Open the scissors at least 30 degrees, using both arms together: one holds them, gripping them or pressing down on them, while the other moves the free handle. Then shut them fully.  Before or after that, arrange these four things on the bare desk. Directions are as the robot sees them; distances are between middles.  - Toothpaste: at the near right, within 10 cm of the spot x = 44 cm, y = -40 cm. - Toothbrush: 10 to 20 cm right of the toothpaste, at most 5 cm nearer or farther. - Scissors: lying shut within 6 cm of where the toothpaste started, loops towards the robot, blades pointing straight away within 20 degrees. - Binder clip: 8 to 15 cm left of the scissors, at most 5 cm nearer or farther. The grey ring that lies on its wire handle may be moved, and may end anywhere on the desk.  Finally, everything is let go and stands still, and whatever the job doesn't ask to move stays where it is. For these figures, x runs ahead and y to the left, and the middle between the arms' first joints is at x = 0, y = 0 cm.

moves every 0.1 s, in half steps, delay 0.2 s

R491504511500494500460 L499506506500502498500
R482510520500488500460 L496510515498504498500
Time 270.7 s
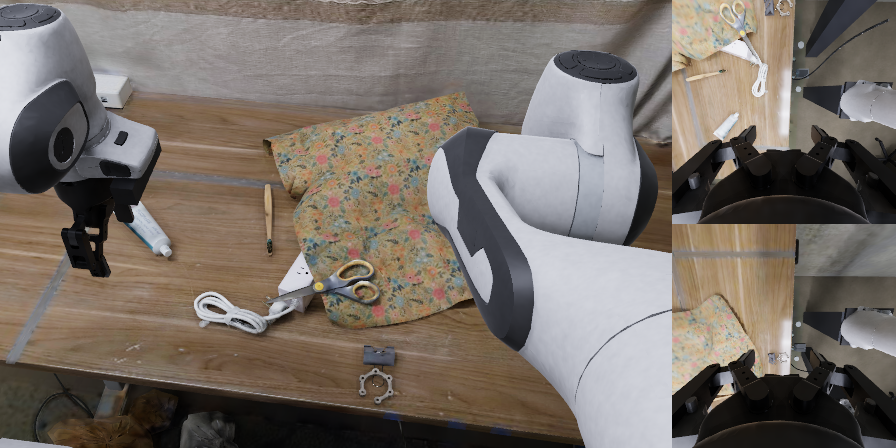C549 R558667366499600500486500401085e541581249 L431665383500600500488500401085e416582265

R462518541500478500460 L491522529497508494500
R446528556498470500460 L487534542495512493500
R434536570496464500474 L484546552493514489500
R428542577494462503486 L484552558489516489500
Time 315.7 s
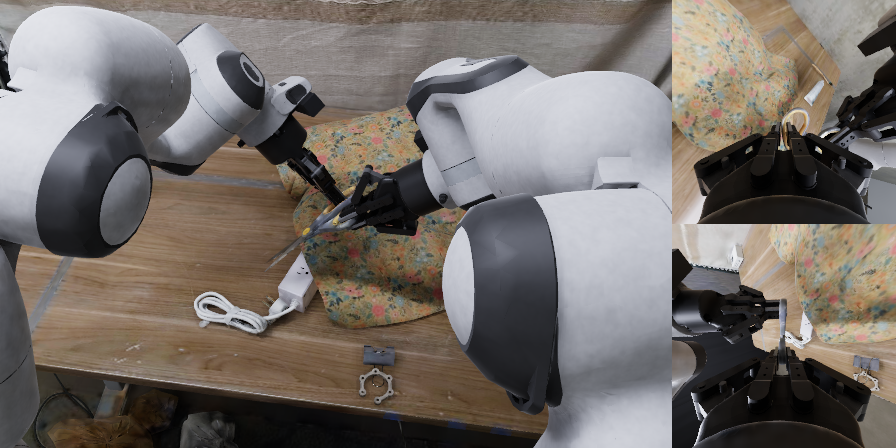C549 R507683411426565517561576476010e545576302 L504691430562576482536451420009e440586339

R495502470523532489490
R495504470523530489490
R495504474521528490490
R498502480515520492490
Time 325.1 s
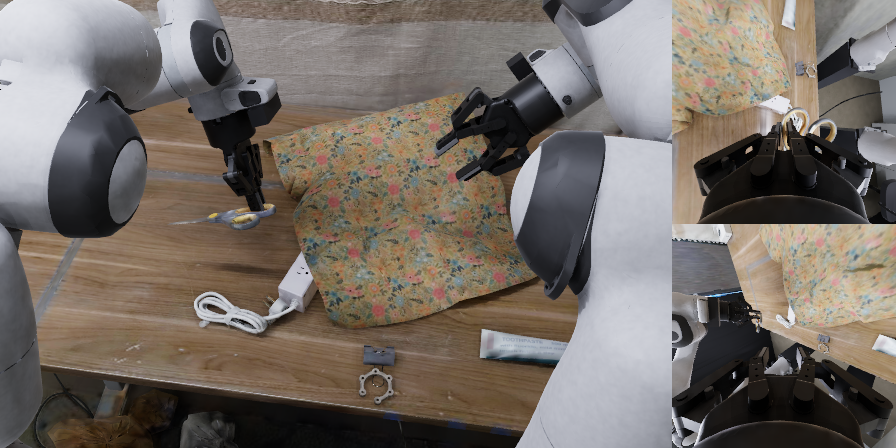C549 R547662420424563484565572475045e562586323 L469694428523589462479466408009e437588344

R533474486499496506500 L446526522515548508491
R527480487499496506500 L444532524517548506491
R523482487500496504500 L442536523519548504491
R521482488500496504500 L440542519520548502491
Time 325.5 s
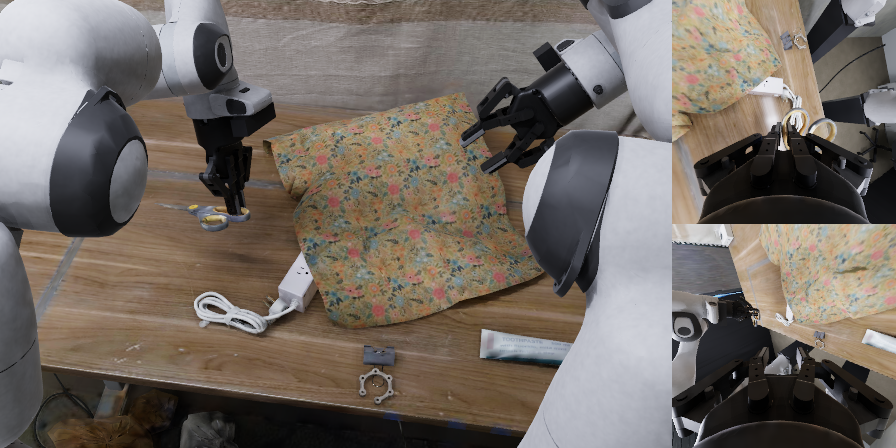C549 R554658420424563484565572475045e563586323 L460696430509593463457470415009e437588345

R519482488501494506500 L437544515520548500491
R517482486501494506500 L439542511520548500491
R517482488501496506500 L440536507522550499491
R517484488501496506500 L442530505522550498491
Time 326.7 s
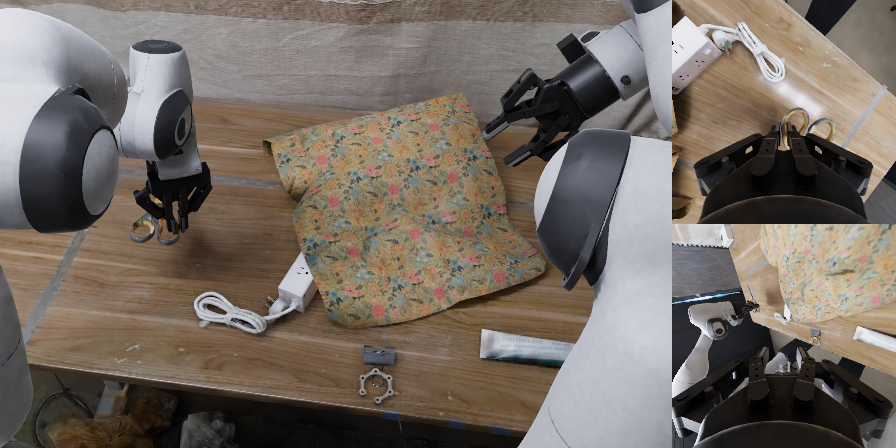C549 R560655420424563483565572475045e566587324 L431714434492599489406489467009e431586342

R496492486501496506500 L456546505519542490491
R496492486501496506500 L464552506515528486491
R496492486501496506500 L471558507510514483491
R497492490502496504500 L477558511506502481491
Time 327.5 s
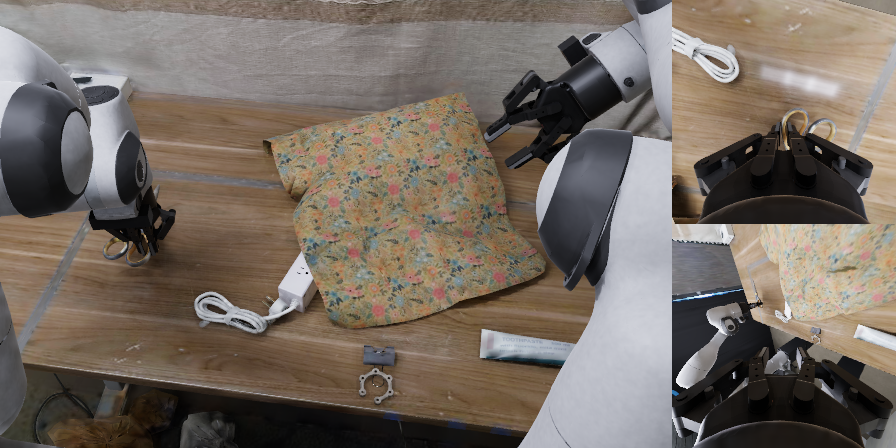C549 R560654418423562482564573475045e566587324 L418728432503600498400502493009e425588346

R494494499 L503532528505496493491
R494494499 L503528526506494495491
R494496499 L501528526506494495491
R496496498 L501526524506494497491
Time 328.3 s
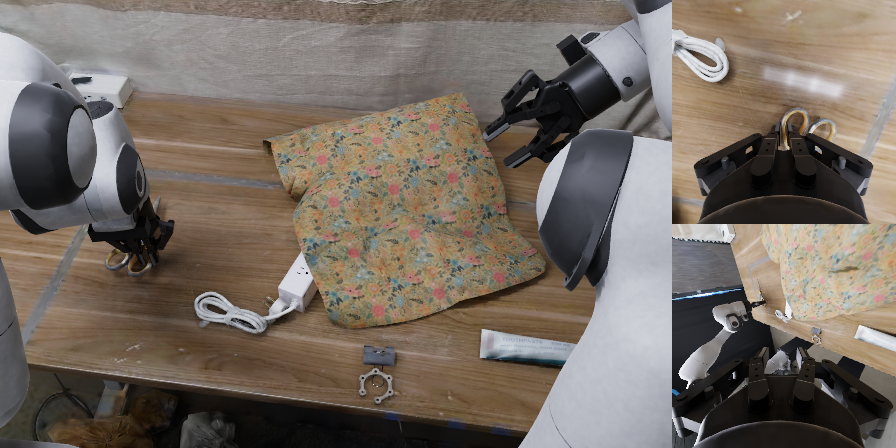C549 R560654418423561482564573476045e566587324 L418734432505600497400504494009e424591350

R498496498 L501524522506494497491
R498496498 L502520522506494495491
R498498496 L502516522506494495491
R498498496 L501514522506494497491
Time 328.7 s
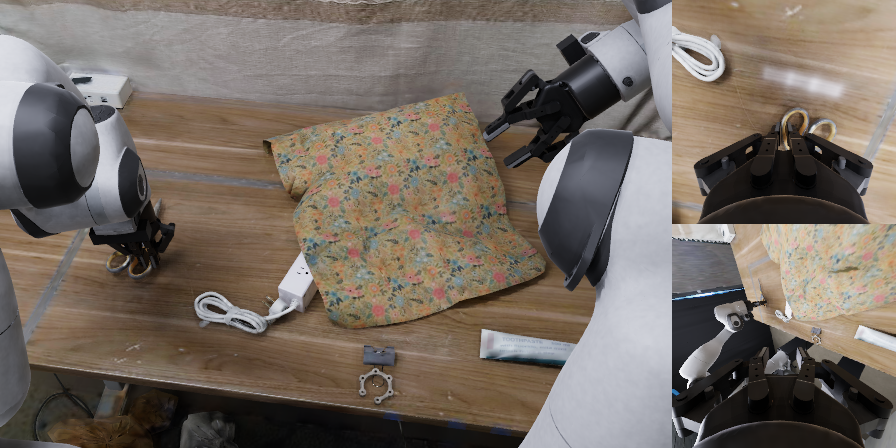C549 R560654418423561482564573476045e566587324 L418736433505600497400504494009e424592352

L501512524506494497491
L501512524506496497491
L501512522504496498491
L501512522504496498491
L501512522504494498491
L500512520504494498491
L500512520504494498491
L500512520504494498491
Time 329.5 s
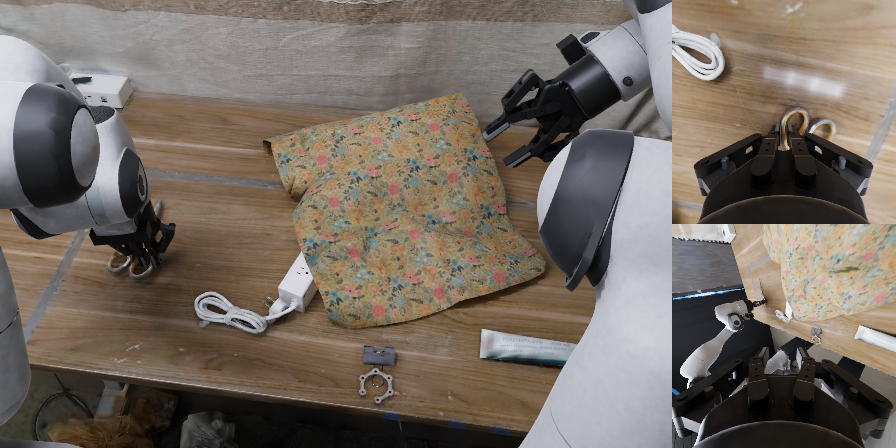C549 R560654418423561482564573477045e566587323 L418736433505600498400505494009e424592352

L502512520504494498491
L500512520504494498491
L500512518504496498491
L500510516
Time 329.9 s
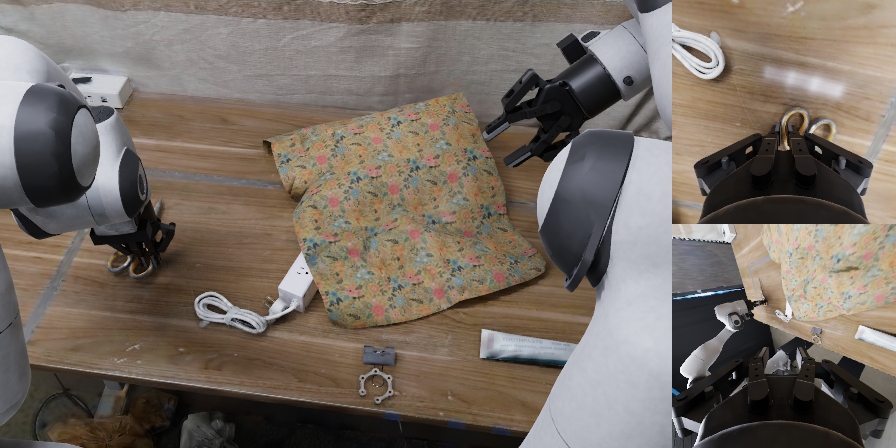C549 R560654418423561482564573476045e566587323 L418736433505600498400505493009e424592352

L502510514
L502508514
R500500504 L502508514
R500500504 L502508514
R500500504 L502508514
R500500504 L502508514
R500500504 L501506512
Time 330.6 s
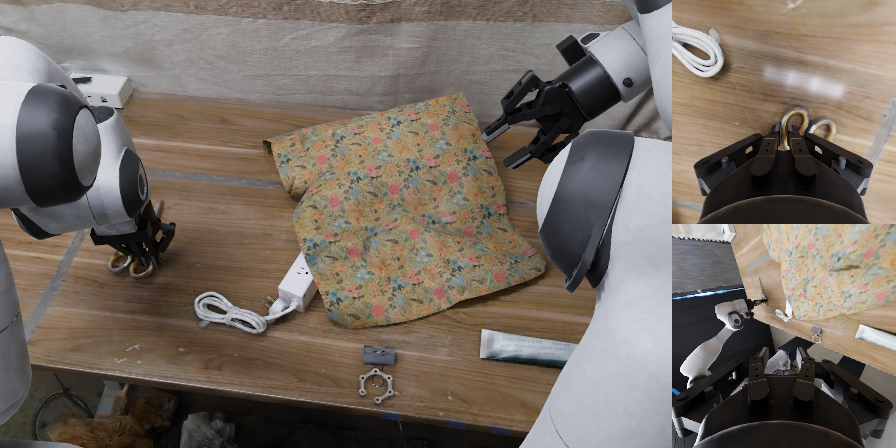C549 R559654418423561482564573476045e566587323 L418737434506600498400506492009e424593353

R500500504 L501506508
R500500504 L500502504
R500500504
hold
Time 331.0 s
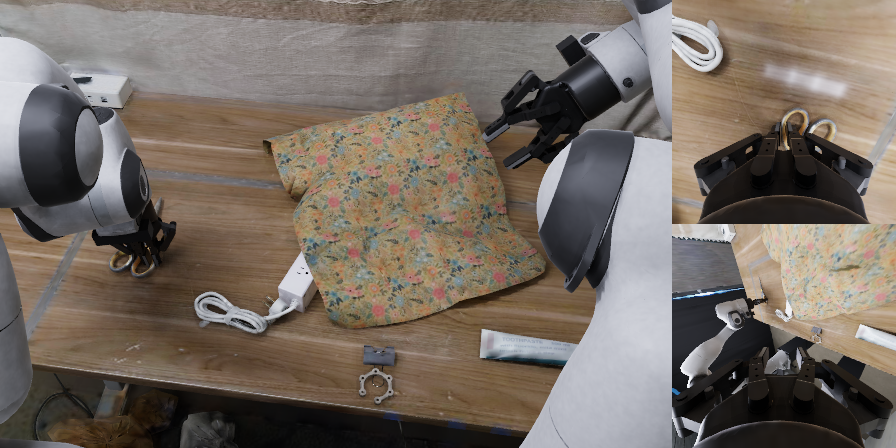C549 R559654418423561482564573476045e566587323 L418737435506600499401506492009e424594354

L498500502502500500514
L498500502502500500512
L492500501500500500512
L486500500500500500505
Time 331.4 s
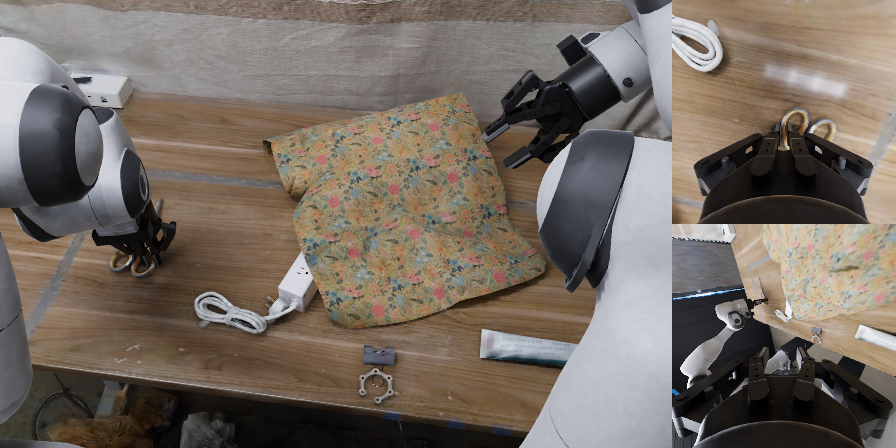C549 R560654418423561482564573476045e566587323 L418737435506600499401506492016e424594354

L484500498
L486502498
L493490495
L501480492
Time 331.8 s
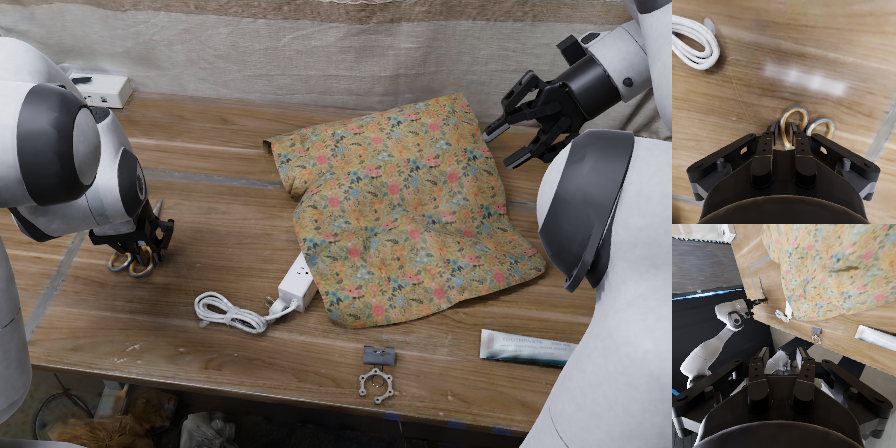C549 R560654418423562482564573476045e566587323 L416737436506600500401506492021e423594354

L505466491
L507454489
L510426481
L513400474498502502500
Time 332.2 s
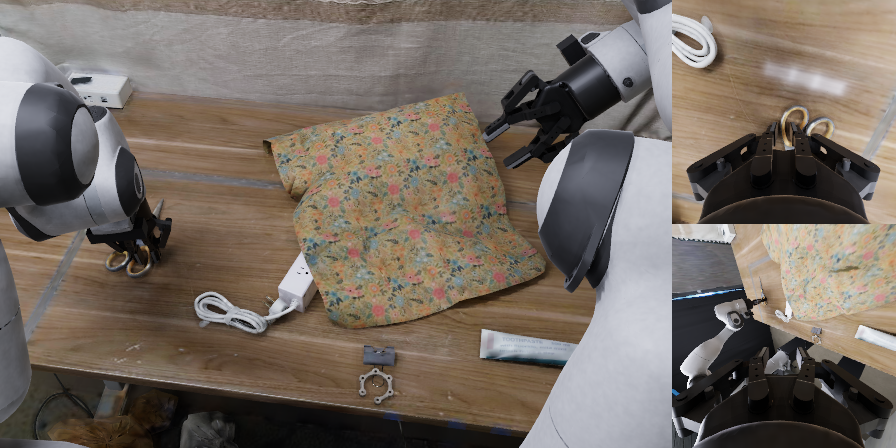C549 R560654418423562482564573476045e566587323 L416736436506600501401506492021e423593353

L529394458
L544398443496504504500
L562422423497502506500
L570446411497502506500
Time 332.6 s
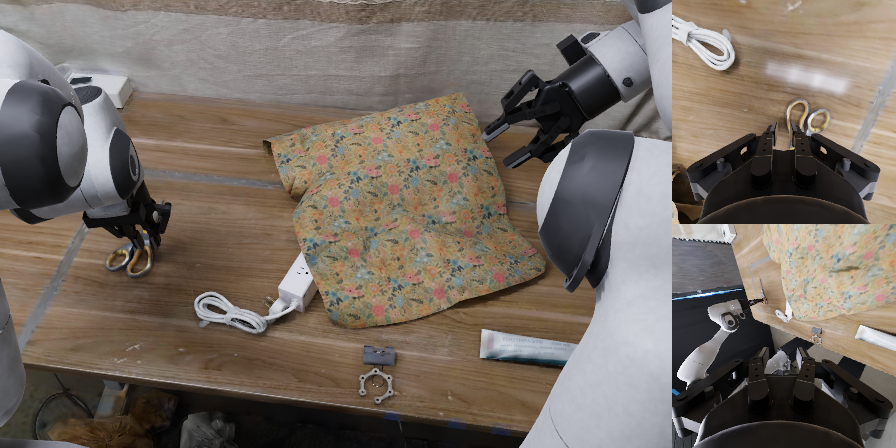C549 R560654418423561482564573476045e566587323 L418726437508600501400508494021e423589348

L576464407497500506500
L576472407497500506500
L574474411497500506500
L575474415499500506500
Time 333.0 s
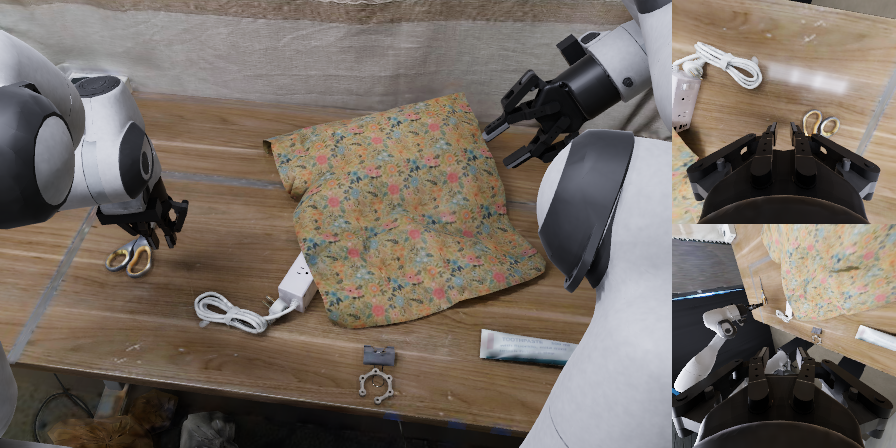C549 R559654418423561482564573476045e566587323 L430719428507600500400507497021e425583337

L573474419501498506500
L574474421501498508500
L574476423501500508500
L576478425501500506500
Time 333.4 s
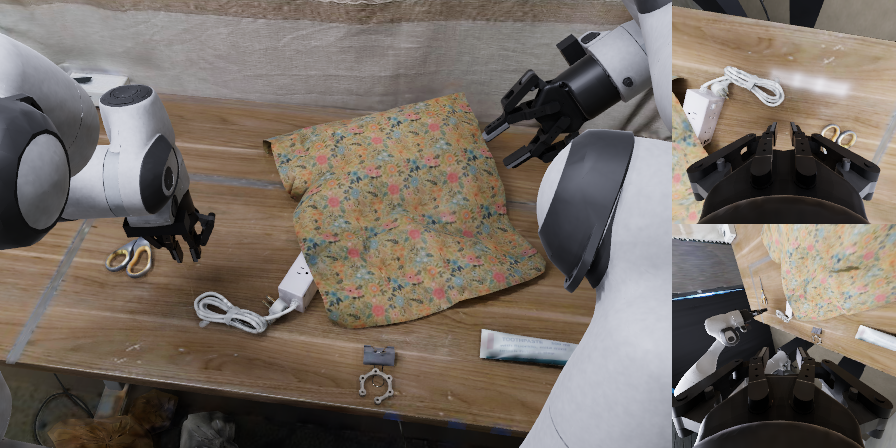C549 R560654418423561482564573476045e566587323 L442717420506600499400506498021e427580331

L576480427503500506500
L574482429503500506500
L575484431503500508500
L573486435503500508500
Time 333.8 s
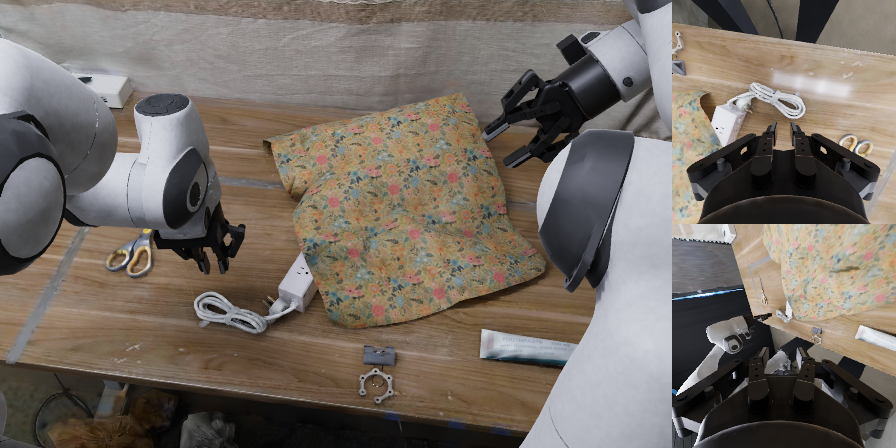C549 R560654418423561482564573476045e566587323 L454715413506600498400506500021e429578326

L575488437503498508500
L576488441503498506500
L574490443503500506500
L574492445503500506500
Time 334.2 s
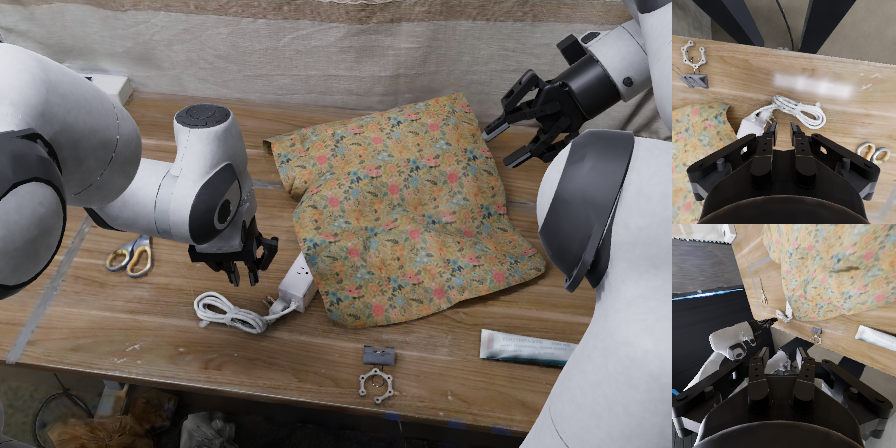C549 R560654418423561482564573476045e566587323 L467714406505600498400505501021e431578323

L575494449503500508500
L575496453503500508500
L578498459505500507500
L581502465503500506500
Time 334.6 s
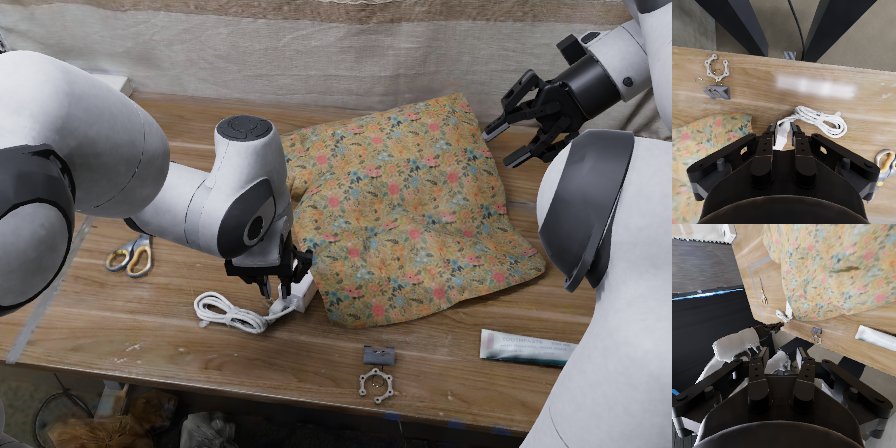C549 R560654418423561482564573476045e566587323 L482714399504600498400504503021e434578322

L583508468503498506500
L583514472503498506500
L586520476501498508500
L586522478501500508500
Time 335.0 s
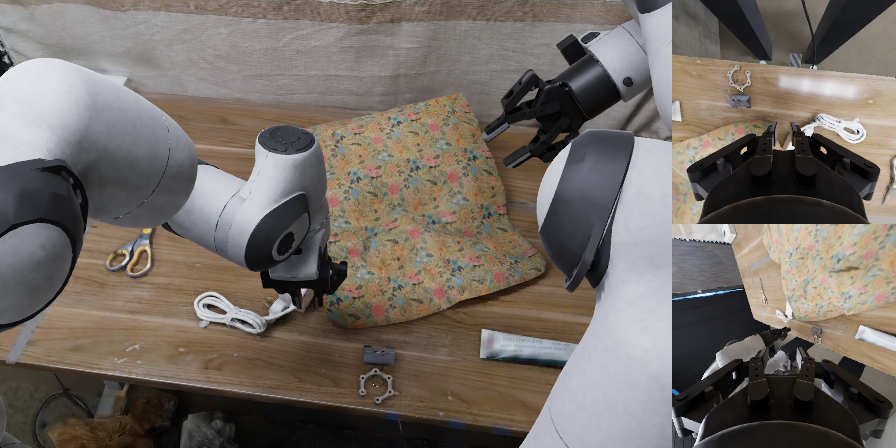C549 R560654418423561482564573476045e566587323 L495713393504600499400504505021e437578322

L580522481501500508500
L573520484501500508500
L559516485501498508500
L547514489501498508500
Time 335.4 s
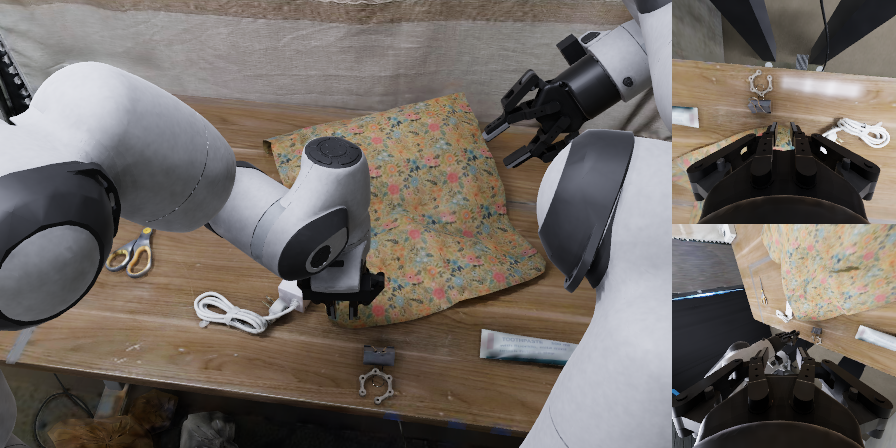C549 R560654418423561482564573476045e566587323 L509716390504600499400504507021e442580325

L535510490501498508500
L525508491501498508500
L521508492501498508500
L517506490501496510500
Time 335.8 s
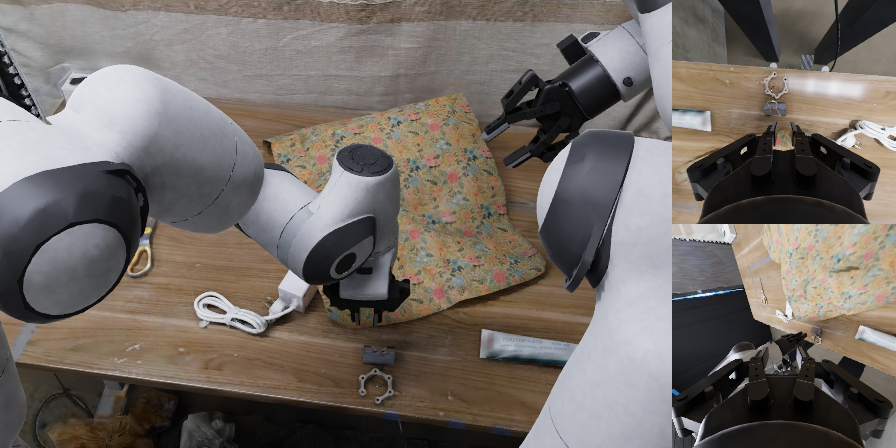C549 R560654418423561482564573476045e566587323 L516717389504600499400504508021e445582328

L509506491501496510500
L509506491503496510500
L509506493503498508500
L507504493503498508500
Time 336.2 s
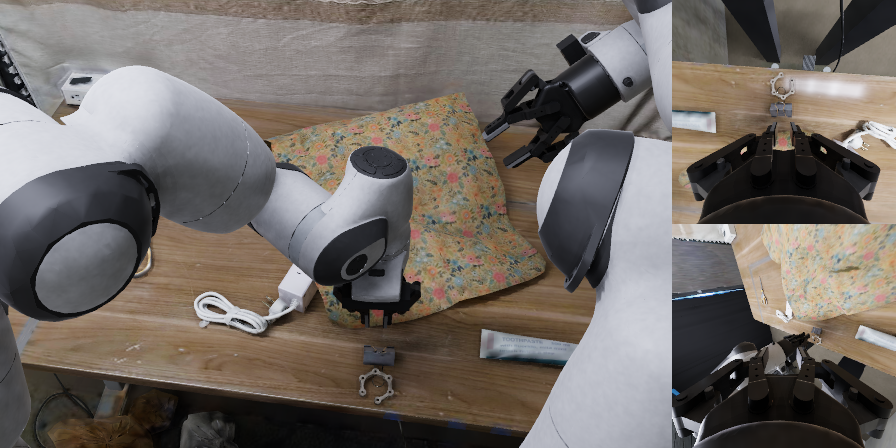C549 R560654418423561482564573476045e566587323 L519717388504600499400504508021e447583329

L509504493503498508500
L509506493503496508500
L505506491503496508500
L501506492501496508500
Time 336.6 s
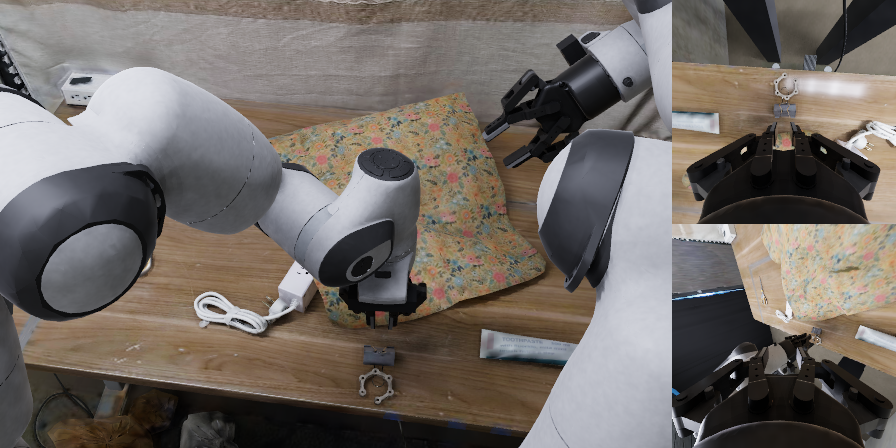C549 R560654418423561482564573476045e566587323 L522718388504600499400504508021e448584329

L497504494501496508500
L494504497501496508500
L494502497503496508500
L493502495503496508500
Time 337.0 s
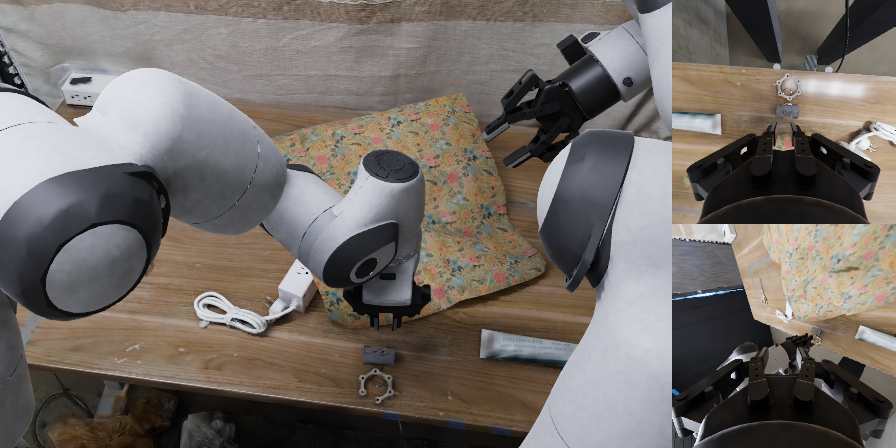C549 R560654418423561482564573476045e566587323 L523718388504600499400504508021e448584330

L493502495503496508500
L493502495503496508500
L493502495503496508500
L493502495501496508500
L494502499
L496500502
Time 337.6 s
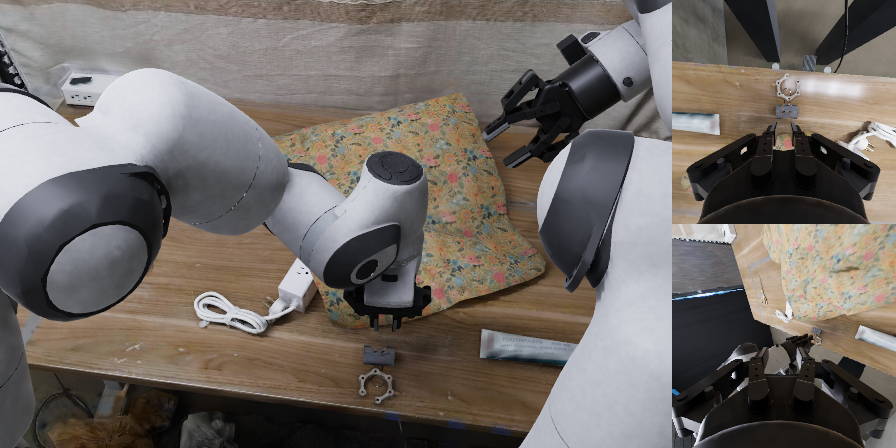C549 R560654418423561482564573476045e566587323 L522718387501600499400501507021e448584330

L494500505
L494500505
L496502504
L496502504
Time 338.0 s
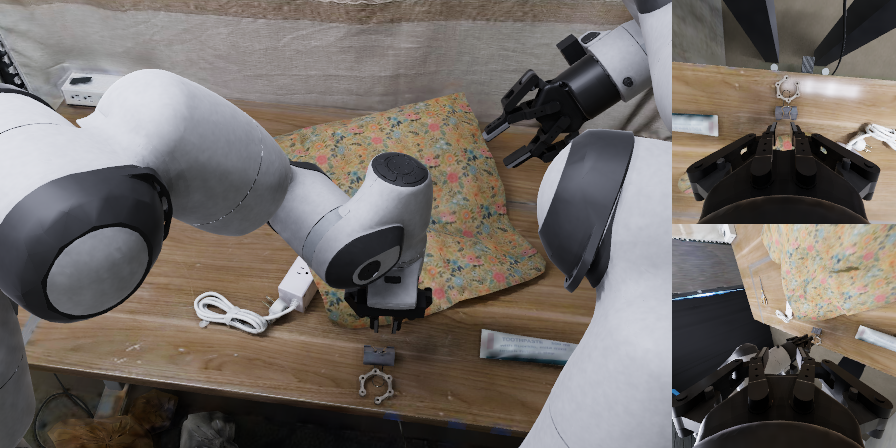C549 R560654418423561482564573476045e566587323 L522718387500600499400500507021e449584330

L496502504
L496502504
L496502504
L496502502
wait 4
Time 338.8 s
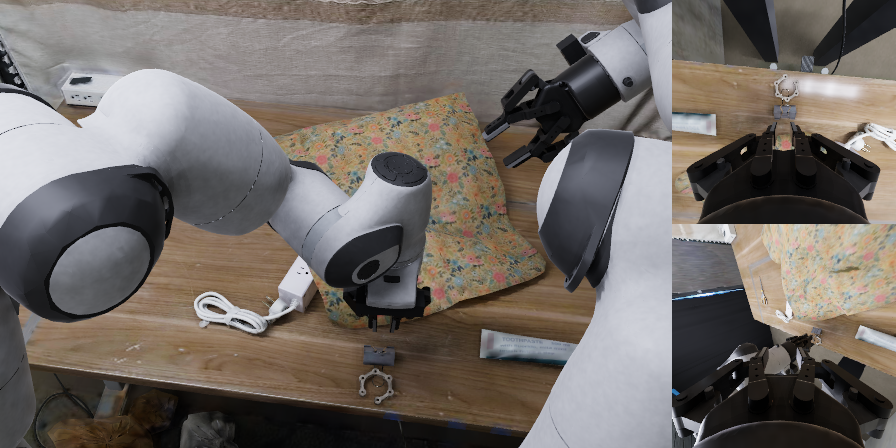C549 R560654418423561482564573476045e566587323 L522718387500600499400500506021e449584330

L498516498500502500540
L496534496500504500540
L493552493500504498540
L493566493502504498539
L495566494502502498528
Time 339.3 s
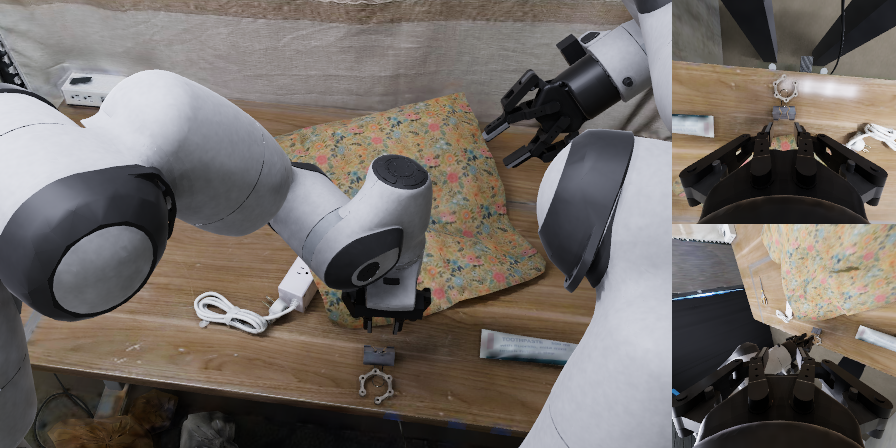C549 R560654418423561482564573476045e566587323 L521720387499600499400499507038e450585331

L495560494502502498517
L500548496502500496505
L502536498
L502528500
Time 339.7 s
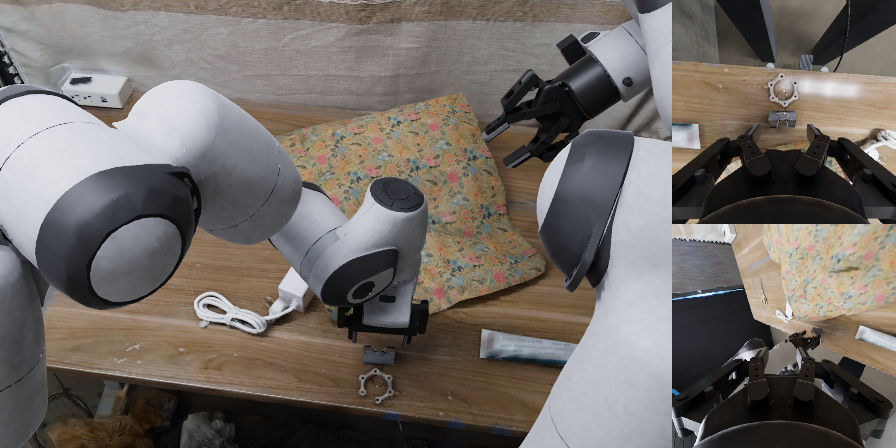C549 R560654418423561482564573476045e566587323 L520731386498600499400498509072e453588335

L500522500
L502516500
L502514500
L502516500
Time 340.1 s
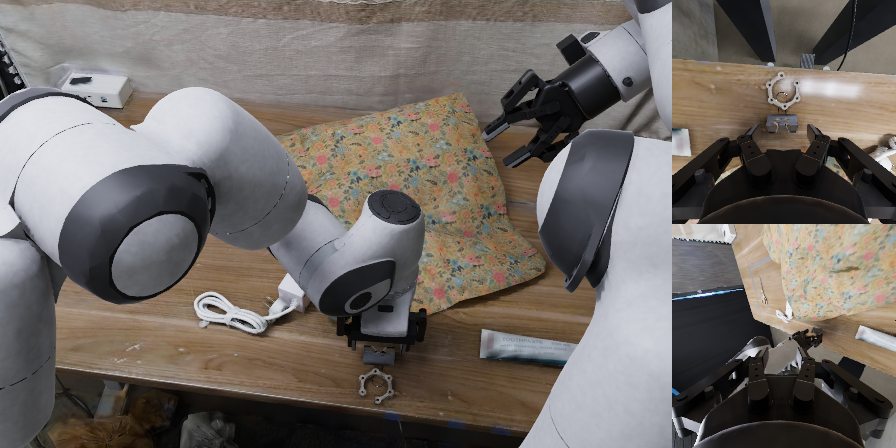C549 R560654418423561482564573476045e566587323 L520735386499600499400499509072e455590337

L502512502
L502516502
L502516502
L504512502
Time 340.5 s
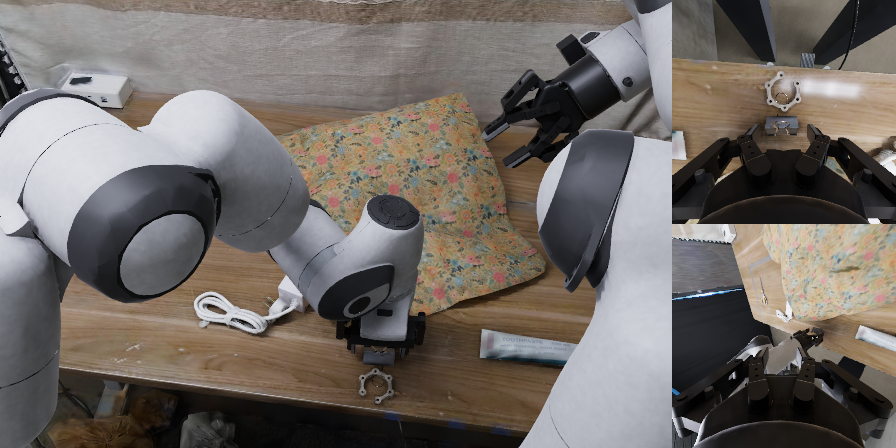C549 R559654418423561482564573476045e566587323 L520737386499600499400499509072e456591338

L504508502
L504504502
L506500503
L504500504
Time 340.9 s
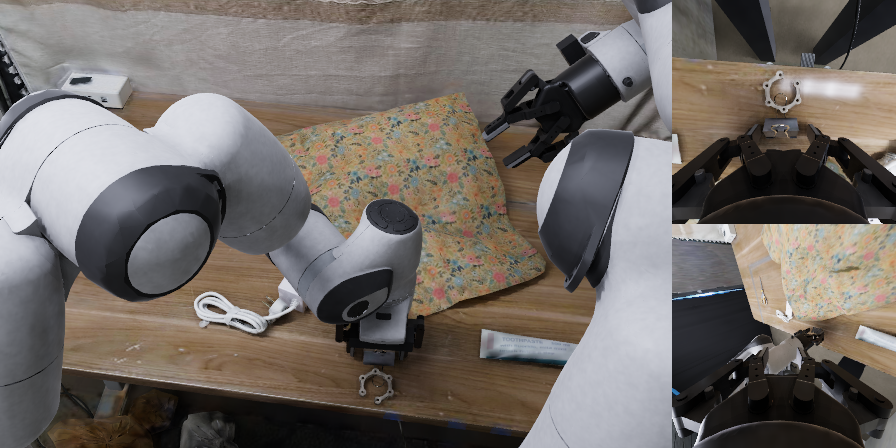C549 R559654418423561482564573476045e566587323 L520738385499600499400499509072e456592339

L504500504
L504500504
L504500504
L504500504
L504500502
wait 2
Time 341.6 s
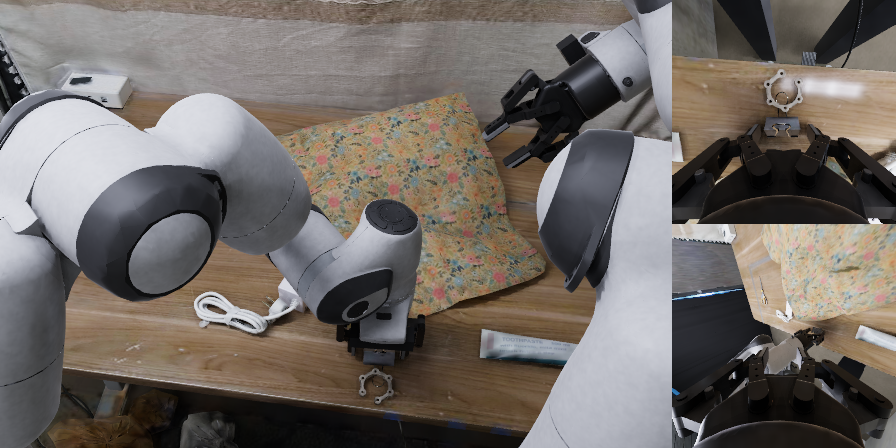C549 R559654418423561482564573476045e566587323 L520738386500600500400500508072e456592339

hold
hold
L498500498500500500460
L498500498500500500460
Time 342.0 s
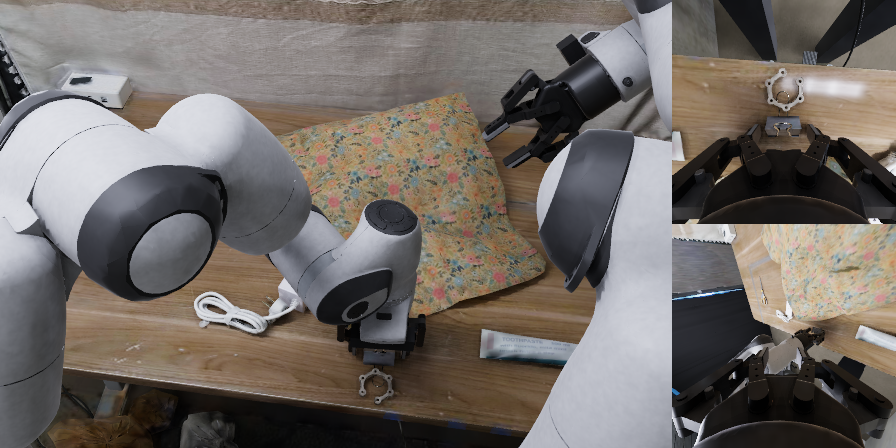C549 R559654418423561482564573476045e566587323 L521738386500600500400500508072e456592339

L498500498500500500460
L498500498500500500460
L498500496500500500460
L498500496500500500460
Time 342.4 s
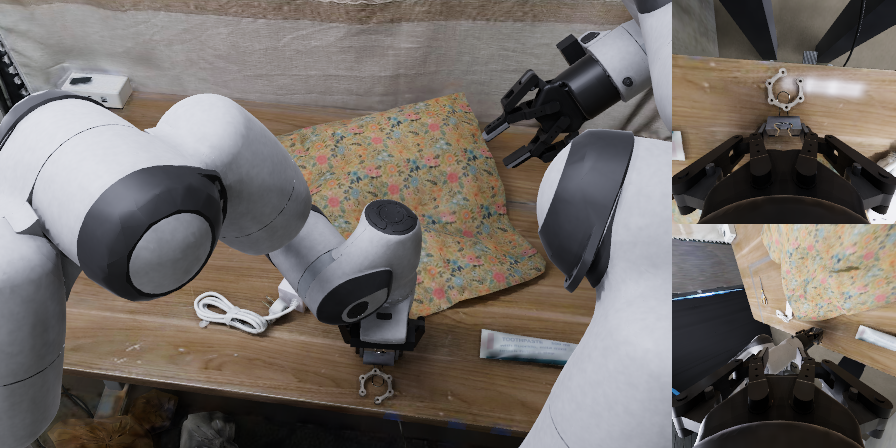C549 R559654418423561482564573476045e566587323 L521738386500600500400500508048e456592339

L498500496500500500460
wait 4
L498500496
L498488498516500500490
L498478498530500499490
L496466496544500497490
